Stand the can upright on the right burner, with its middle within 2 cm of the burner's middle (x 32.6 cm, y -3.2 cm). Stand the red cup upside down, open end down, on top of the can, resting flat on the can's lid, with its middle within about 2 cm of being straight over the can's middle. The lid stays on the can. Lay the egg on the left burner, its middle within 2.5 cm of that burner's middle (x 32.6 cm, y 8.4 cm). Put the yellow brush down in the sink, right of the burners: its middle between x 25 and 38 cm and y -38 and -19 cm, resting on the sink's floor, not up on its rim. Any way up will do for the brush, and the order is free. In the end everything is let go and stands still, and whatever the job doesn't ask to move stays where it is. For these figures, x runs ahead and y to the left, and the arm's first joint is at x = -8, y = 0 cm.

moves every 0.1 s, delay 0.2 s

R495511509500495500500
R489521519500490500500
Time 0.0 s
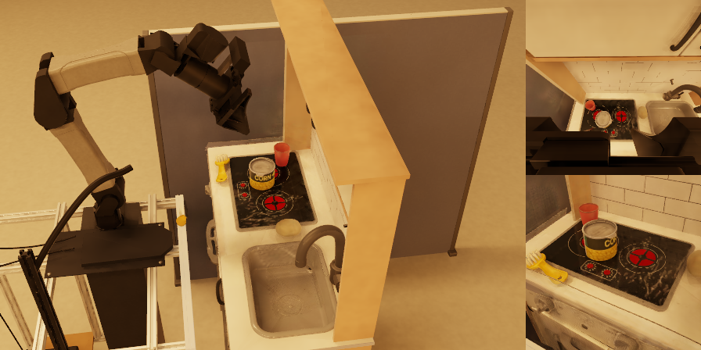C541 R494699525577563512515501401072

R486525518499490502500
R483531521498484504500
R485532523498478503500
R482534526498473504500
R480533527498469504500
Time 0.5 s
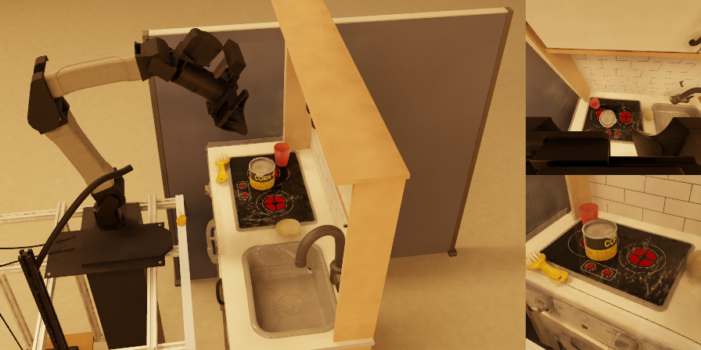C541 R492703529577561519524501403072

R481531528498468503500
R481529528499467502500
R481528527499467501490
R480528526499467501490
R480529525499467501500
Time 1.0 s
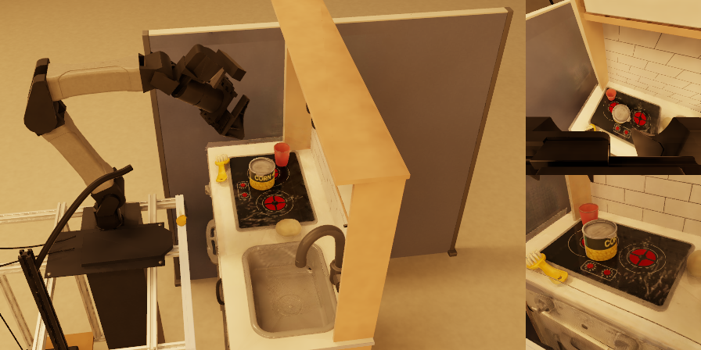C541 R487713537565563542554500416069

R481530526499466501500
R481533526499466502500
R480536526499466503500
R479538525499468504500
R480536523499470503500
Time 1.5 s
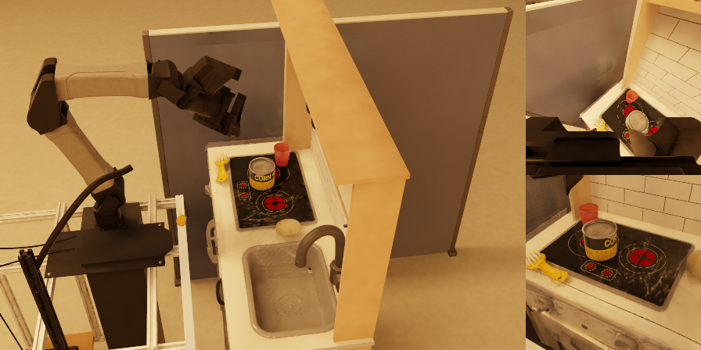C541 R482719546547563562581498441063

R482531519499475502500
R484528515500481502500
R486526512500486502500
R487526510500489504500
R489524509500491504500
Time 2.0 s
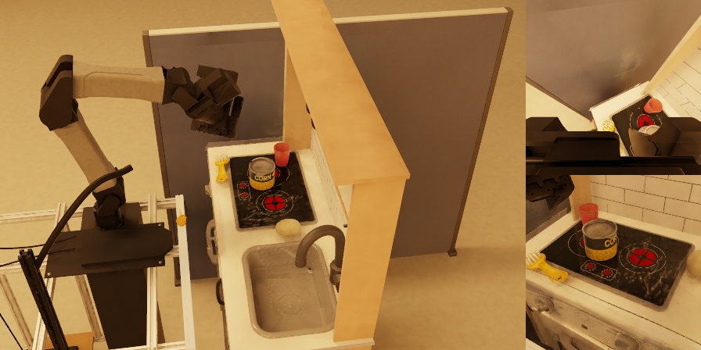C541 R478728552527564572594497467063

R490522509500493503500
R489521508500493503500
R488521507499494504500
R489522507499494504500
R490520505499495504500
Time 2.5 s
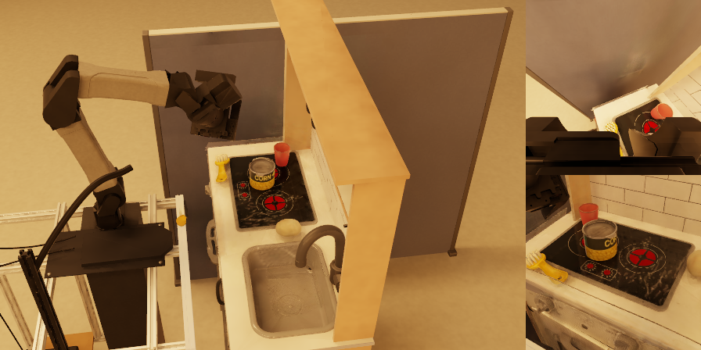C541 R477731555522564574596497474063

R490518503499496505500
R491516502499496505500
R491515502500497505500
R491514502500497504500
R491513502500497504500
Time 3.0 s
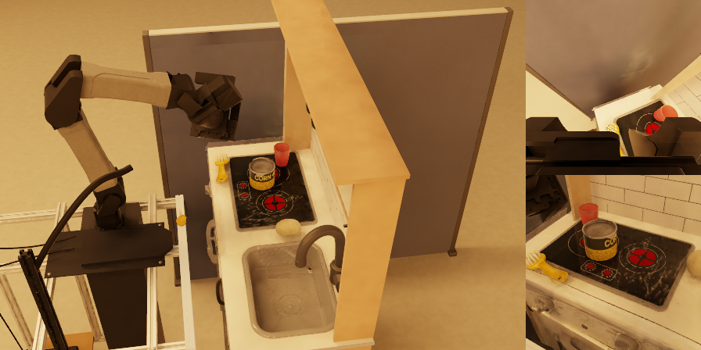C541 R477733556520564574597497476063

R493511502500497503500
R495507502
R497504501
hold
hold
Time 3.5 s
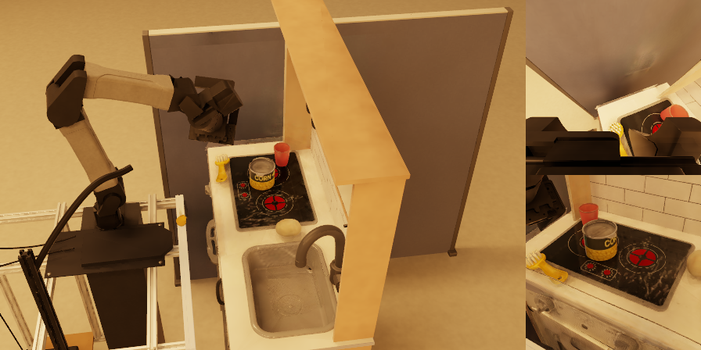C541 R475736556516565575598500479063

hold
R502510500
R504518501
R503525501
R502524501
R502520501
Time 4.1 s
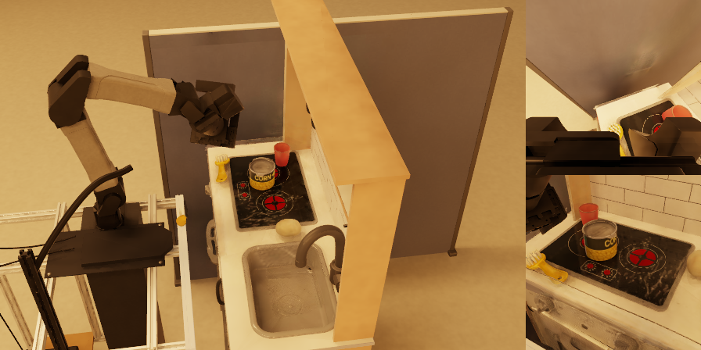C541 R475740557516564575598499479063

R502515500
R501509500
R501507500
R501508499
R501511499
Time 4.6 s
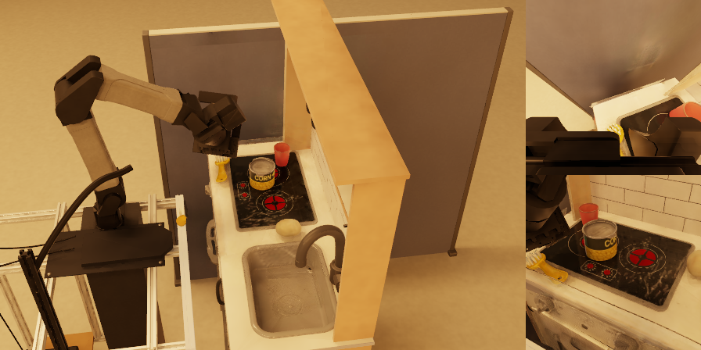C541 R476747557516564575598500480063

R501512498
R500512498498502502500
R499511498498502502500
R499511498498502502500
R498511498498501502500
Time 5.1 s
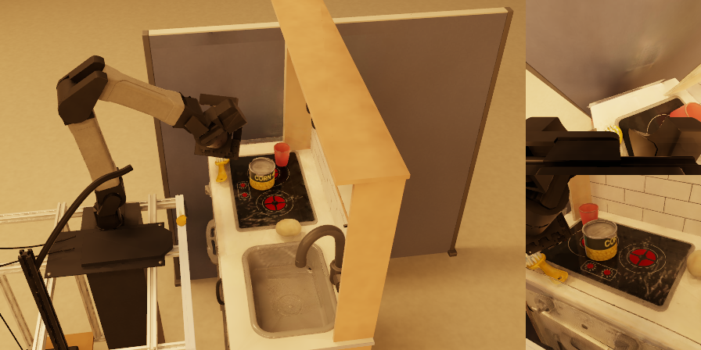C541 R477749558516563576598499480062

R498511497497501502500
R498511497497501502500
R498511497497501502500
R498511497497501502500
R498511497497501502500
R498511497497501502500
R499506497497501502485
R500501498497501503485
R503502496496502501493
R506499495497502499506
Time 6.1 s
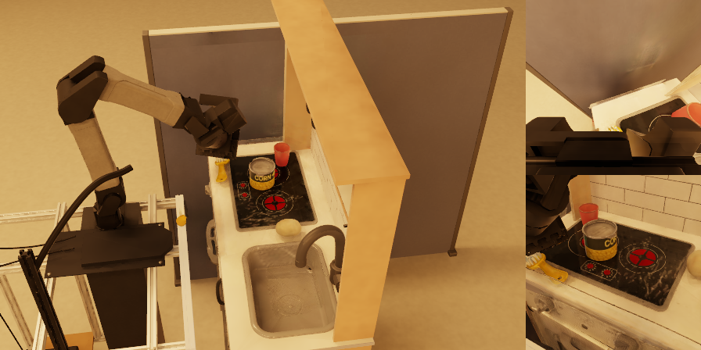C541 R476749558515563576598501480047

R504502495
R504505496
R504508496
R503508495497502500500
R502506495497502501500
R501506495497502501500
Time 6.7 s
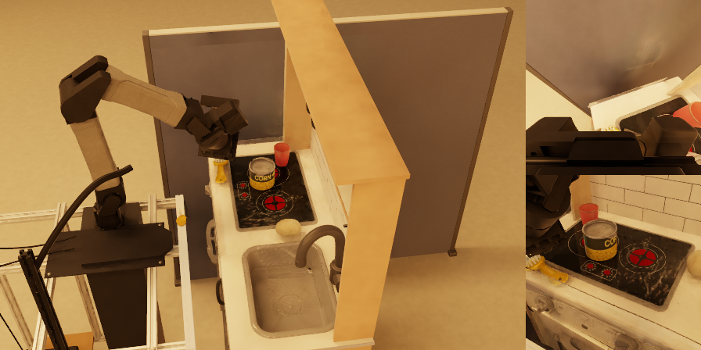C541 R477750558515563576598500480045

R501506495497502501500
R501506495497502501500
R501506495497502501500
R501506495497502501500
R501506495497502501500
R501505495
R501505495498501501460
R501505495498501501460
R501502496498501500469
R502501497498501499472
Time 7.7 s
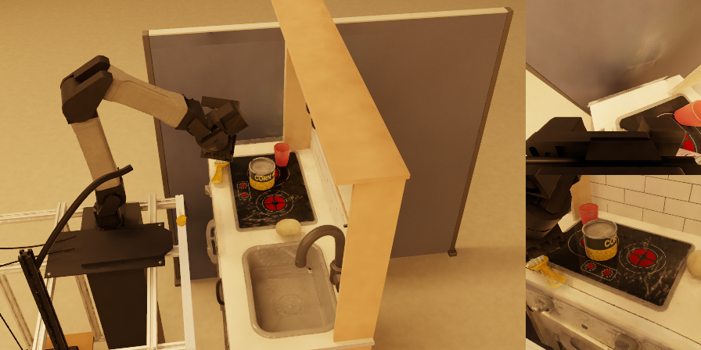C541 R477751558514564575598502480030

R502501498498501499472
R502501498499501499472
R504485495499502499490
R506470492498503498490
R516452482498506496490
R525436476501510494490
R533433468503512491490
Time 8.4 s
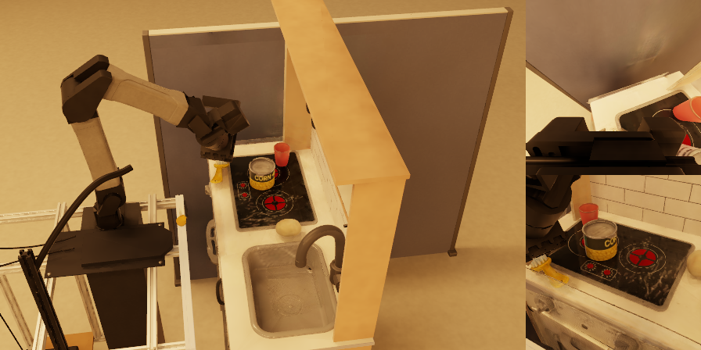C541 R477750555514569571598502479028

R539435464503513488490
R537447466503511487490
R532457469502509488490
R527465472502508491490
R520473483503504493490
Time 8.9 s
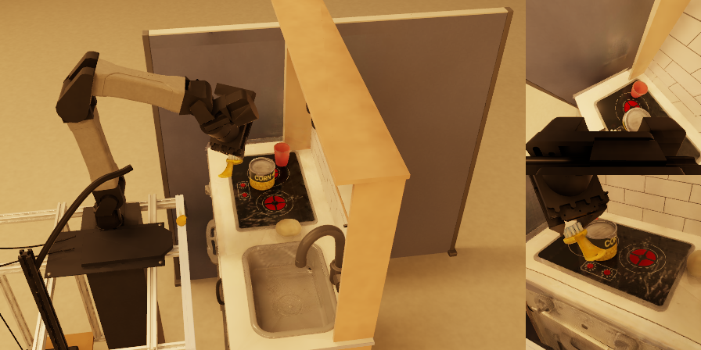C541 R488733538530570564592497460028

R521476482503505493490
R522477478502506493490
R527475471502508492490
R521477481502505493490
R520480481502505493490
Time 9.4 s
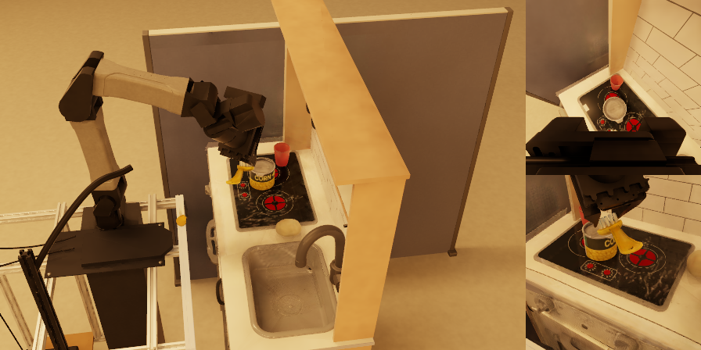C541 R496729526541570558586492449028

R523481477501506492490
R527482469501508491490
R523481478501506491490
R522483479501506491490
R524484476501507491490
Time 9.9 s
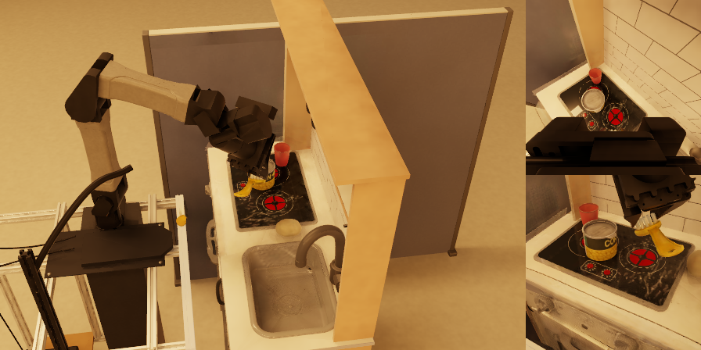C541 R503729514550571551579488440028

R528486468500509491490
R521486477501507493490
R520488477501508493490
R523489475501509491490
R525493468500511491490
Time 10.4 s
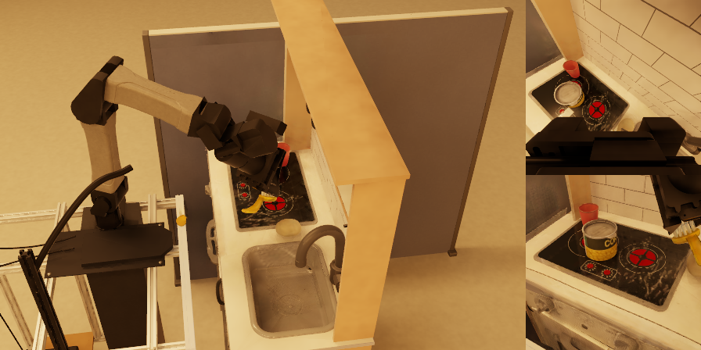C541 R510731502558570542571481432028

R516494478502508495490
R513500479502509496490
R516502476501510494490
R517507470501512494490
R508510481503509498490
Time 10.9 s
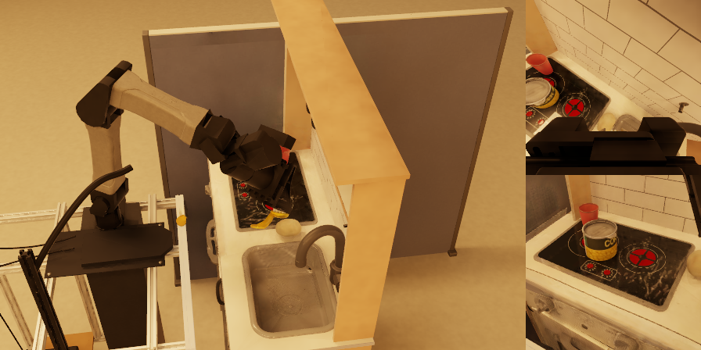C541 R517732490568567530560472425028

R506515482503510499490
R509516480502511497490
R511519473501513496490
R505516482503510498490
R503519483503510499490
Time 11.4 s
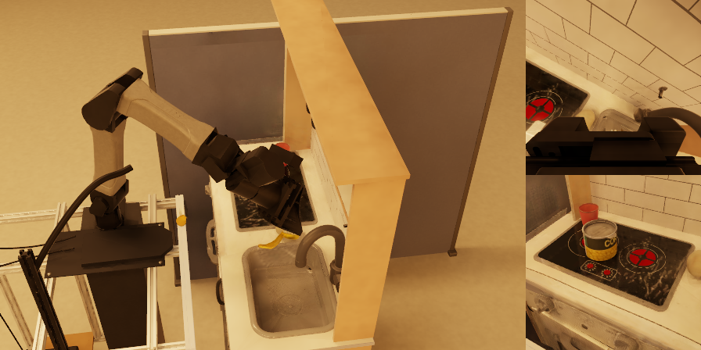C541 R523739478575564516547465419028

R506520482502511497490
R508525476501513496490
R502521485503510499490
R500524486503510499490
R504520486502510497490
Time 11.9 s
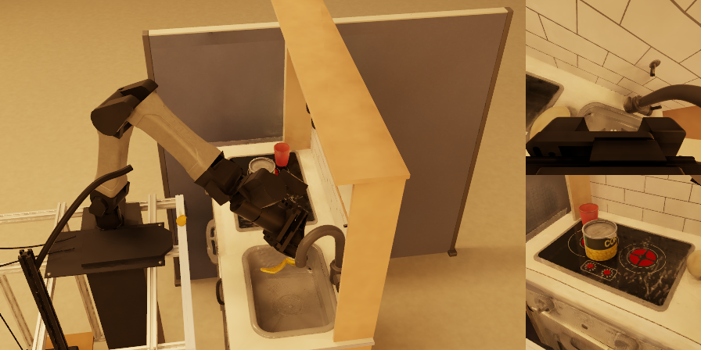C541 R525749467578562501533461414028

R505522485501510497490
R501524487502510499490
R501515493503507498490
R502509495504505498490
R505506497504503497490
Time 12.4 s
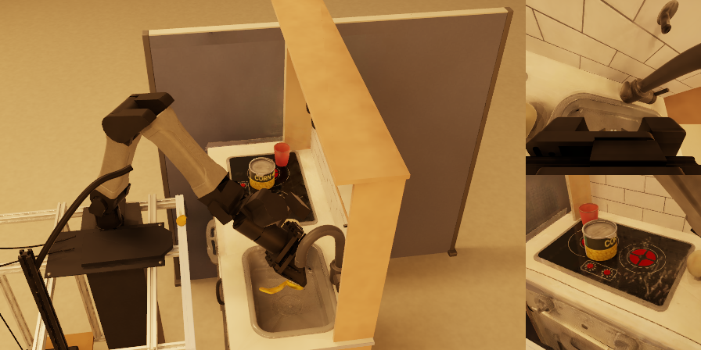C541 R525760461578562489521457412028

R506506497503502496490
R506506498503501496490
R504505500504501497490
R504505500504501497490
R505505500504501497490
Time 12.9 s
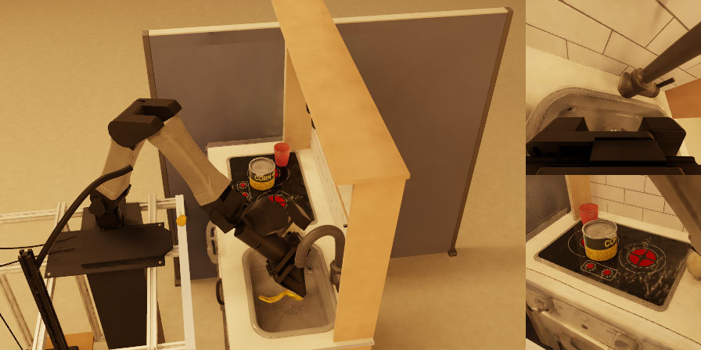C541 R526764458577561484516456412028

R505505500504501497490
R505503501504500497490
R505499502504499497490
R505496503504499497490
R506495504504499496490
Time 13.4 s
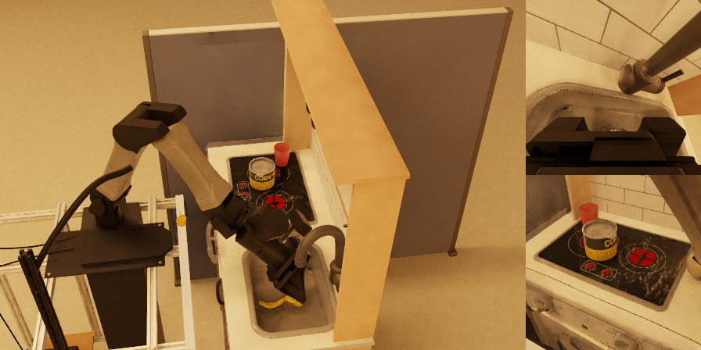C541 R526767456577562482515456411028

R506495504504499496490
R506495504504498496490
R505496504503498497490
R504496504503498497490
R504497504502498498490
R503497503
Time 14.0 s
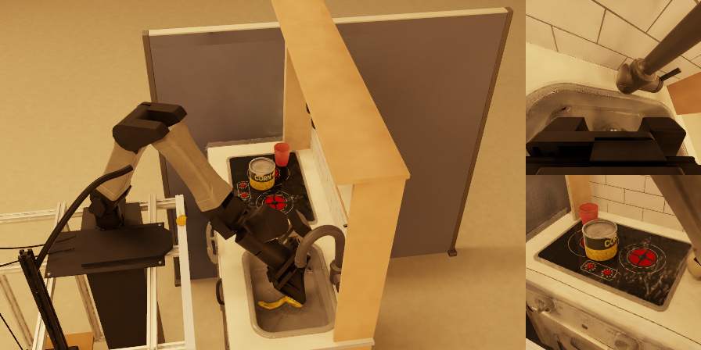C541 R526767456577561482513457410028

R502497501
R502497500
R501498499
R501497499
R501498499
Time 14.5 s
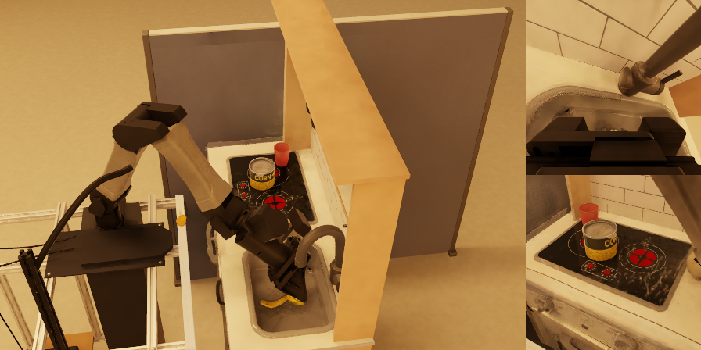C541 R527767457578560485514459410028

R501498499
R501497499
R501498499
R501498499
R501498499
R501498499
R501498499
R501498499
R501498499
R501498499
R501498499
R501498499500500500528
R500499499500500500528
R500499499500500500526
R499500500500500500506
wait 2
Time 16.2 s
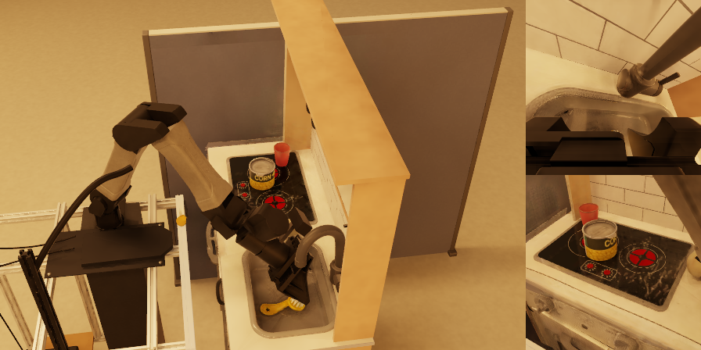C541 R527766457579560485514459410057

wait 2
R494486507
R489471513
R484452522503499499500
R480440528505499496500
R477444539508497495500
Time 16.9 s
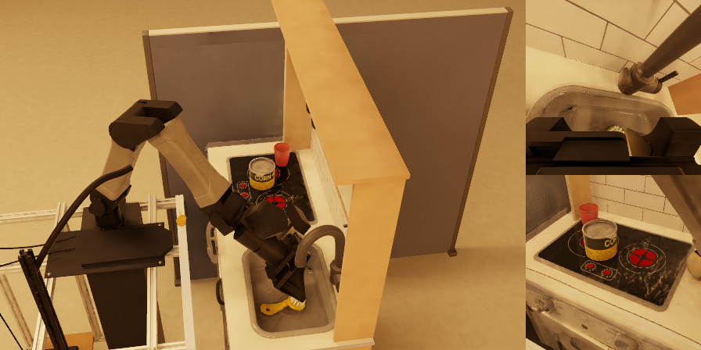C541 R524763458577562485515461409055

R474454548511495496500
R474471551512494497500
R476480549512494497500
R477486547512494498500
R476490547511494498519
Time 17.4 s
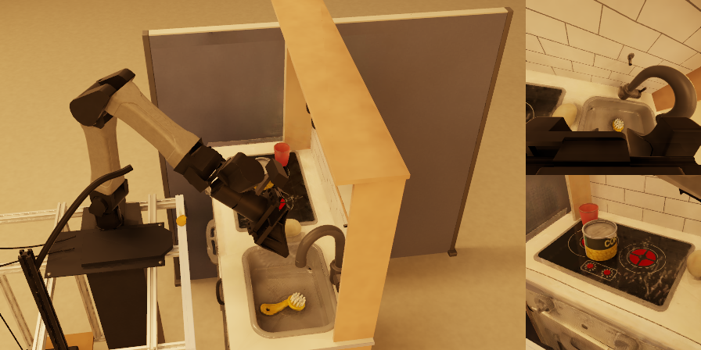C541 R515740470581558491514467407055

R476491547511494497519
R476492548511494497510
R476495548511494497500
R476497549511495497500
R475500549511495498500
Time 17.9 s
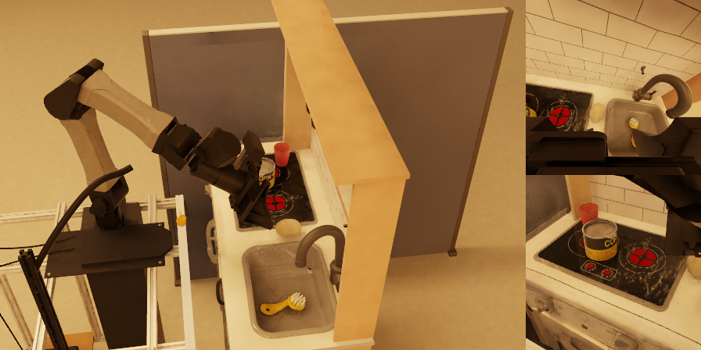C541 R506732485584554502517476404075

R475502549511495499500
R476504548511496499500
R476506548511496499500
R477510546510498499500
R479512544509499499500
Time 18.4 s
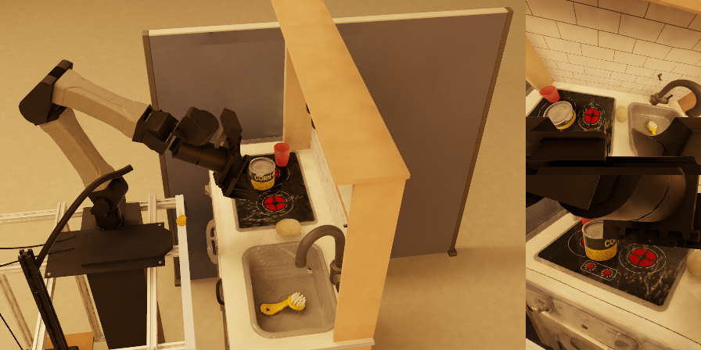C541 R498727503587547513522485404075

R481513542508500499500
R486515538508501500500
R490517533506502500500
R492519526505503501500
R492520520504504502500
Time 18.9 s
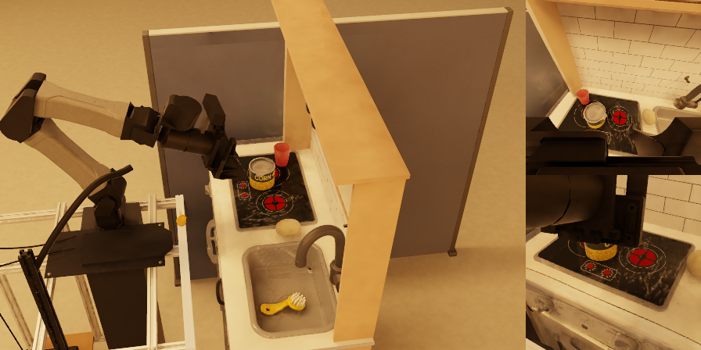C541 R491727522588540524529493404075

R494517514503504502500
R497515511502504502500
R498515509501503502500
R499517507501502502500
R498521506500502503500
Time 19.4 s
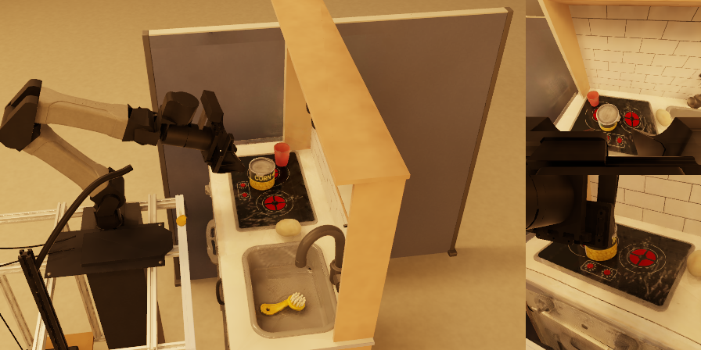C541 R490730530589537525528497404075

R498522507500501504500
R498521508500501504500
R498519507500501503500
R496518504500501503500
R495517502499501504500
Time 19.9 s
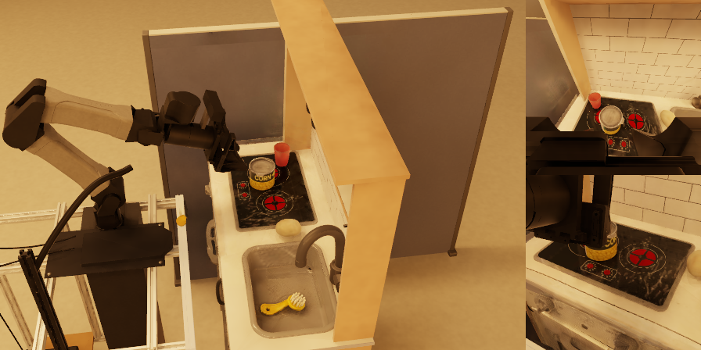C541 R491731533590536524527498404075

R495516501499500504500
R496515502499500503500
R496515502499500503500
R496515501499500503500
R496512501499500503500
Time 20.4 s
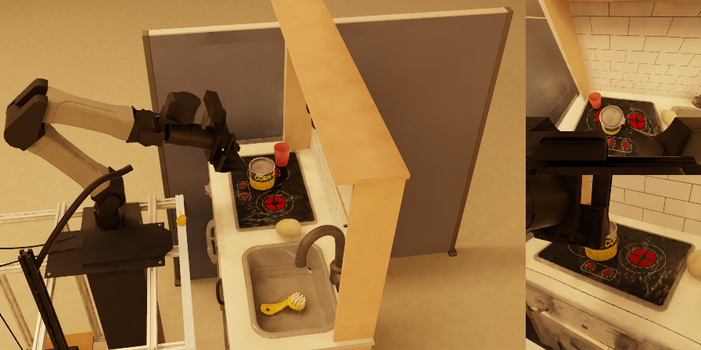C541 R491732533590536524526498403075

R498506501
R499502501
hold
hold
hold
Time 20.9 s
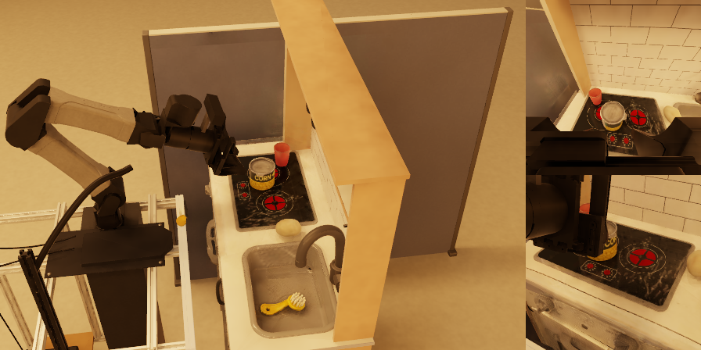C541 R490735534589539523526498403075

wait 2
R507506502
R513512504
R518521505
R519525505
R513519503
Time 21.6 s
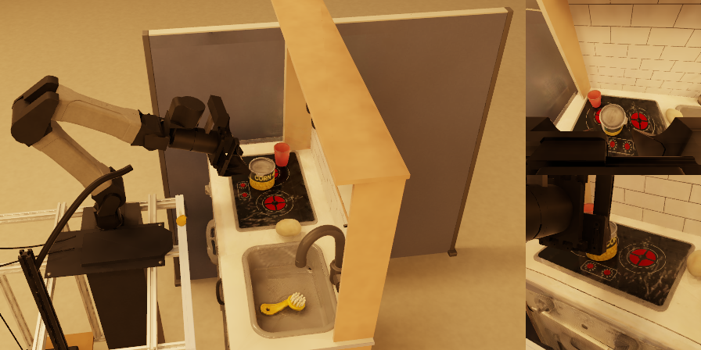C541 R494737535590537523526498403075

R511517503
R512512503
R513513503
R511511502
R508504502
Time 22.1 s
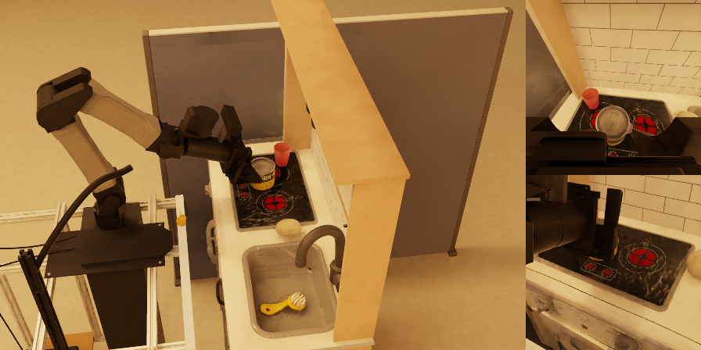C541 R500745536589539523526498403075

R508501502
R509499502
R510500502
R510500502
R512499503
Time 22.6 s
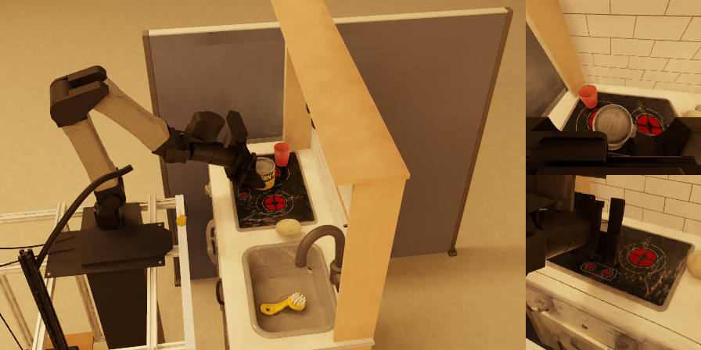C541 R502750537588540523526498403075

R511497503
R510494502
R509490502501500497500
R509490502
R509490502
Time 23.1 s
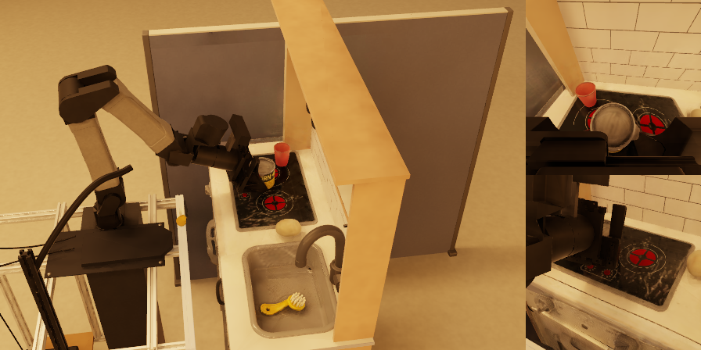C541 R503752537588541523526498403075

R508490502
R508490501
R506492501
R503496500
hold
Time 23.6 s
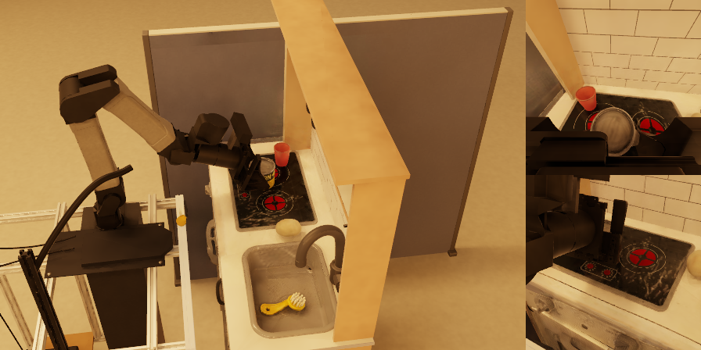C541 R505751538589540523526498403075

hold
hold
R500500500500500500461
R500500500500499500461
R500500500500500500474
R500500500500500500475
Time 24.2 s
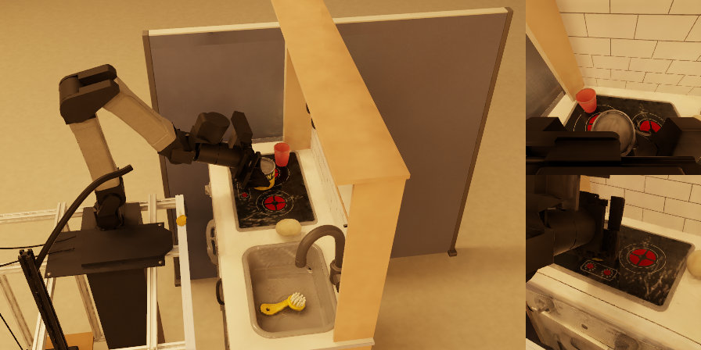C541 R505750538589539523526498403062

R500500500500500500475
hold
R502490496500501500490
R503481492500503500490
R509475480501507499490
R514470469501510497490
R514473471501509496490
R511485473501508496490
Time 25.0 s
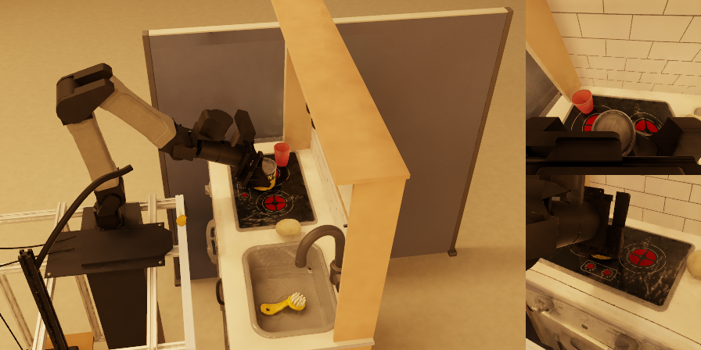C541 R507748535588542520523498403061

R509495476501507497490
R508501476500507498490
R507506480500506500490
R504510485500504501490
R503509489500503500490
